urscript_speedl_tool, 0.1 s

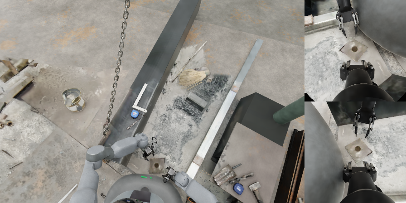R 101 1481 96, -33 92 22, 56 0 83, 58. L -12 1481 203, 22 93 -29, -80 0 -60, 54. Camera 1524, 0 89 45, 100 0 0

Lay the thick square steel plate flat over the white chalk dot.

speedl(in_tool([-0.002, 0.006, 0.011, 0.00, 0.00, 0.00]), a=5) # right
rq_move(105) # right
speedl(in_tool([-0.008, -0.008, 0.015, 0.00, 0.00, 0.00]), a=5) # left
rq_move(111) # left
